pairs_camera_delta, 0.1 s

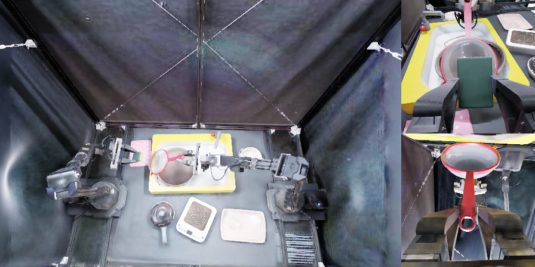R -105 116 1106, -98 -2 18, -9 92 -37, 15. L -318 116 1133, 96 16 23, -5 91 -41, 34. Camera 1241, 2 -44 -90

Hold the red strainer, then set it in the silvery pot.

R: position x=+12 y=-9 z=-26 rotation rx=-0.5 ry=-2.4 rz=+1.3 grip=-15 | L: position x=+0 y=+1 z=+0 rotation rx=-0.1 ry=+0.0 rz=+0.0 grip=-34
